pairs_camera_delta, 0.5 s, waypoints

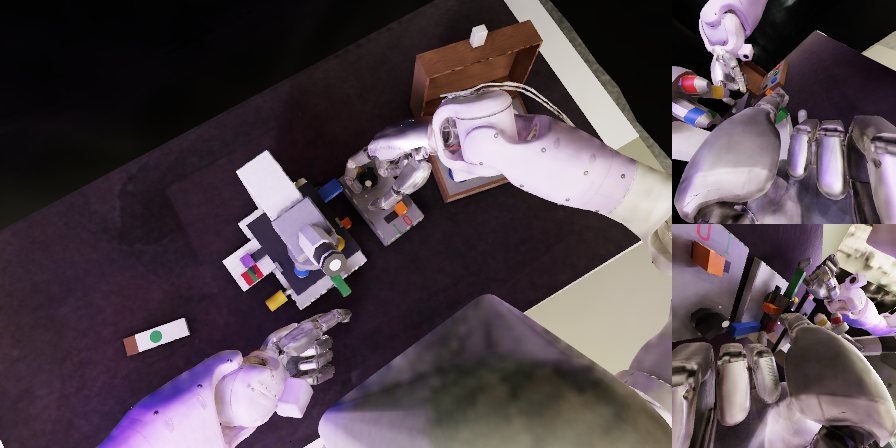R 50 -45 857, -36 73 57, 54 67 -52, 32, tips -57 -74 198, -51 -111 196, -28 -76 100, -9 -79 93, 10 -87 83. L 15 151 853, 93 -35 14, -2 31 95, 29, tips -50 77 197, -48 114 196, -23 75 103, -3 77 97, 16 85 87. Camera 952, 0 -20 -98

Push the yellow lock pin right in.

R: position x=+0 y=+0 z=+0 rotation rx=+0.0 ry=-0.1 rz=+0.3 grip=+2 thumb thumb_x=+0 thumb_y=+0 thumb_z=+0 index index_x=+0 index_y=+0 index_z=+0 | L: position x=-60 y=+38 z=+11 rotation rx=+0.3 ry=-5.3 rz=-2.3 grip=+2 thumb thumb_x=+0 thumb_y=+1 thumb_z=+0 index index_x=+0 index_y=+0 index_z=+0
